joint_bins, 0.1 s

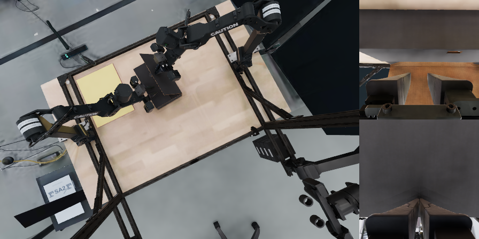R joints -20 94 64 -13 -19 -17, 108 -20 157, -7 75 -66, -100 -9 0, 0. L joints 10 97 35 33 4 2, 57 32 87, 7 -87 -48, 100 9 -1, 26. Camera -201 4 871, 8 -3 -100, -43 -90 -1

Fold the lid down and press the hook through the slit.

129 132 132 125 129 128 0 128 122 126 124 128 128 85
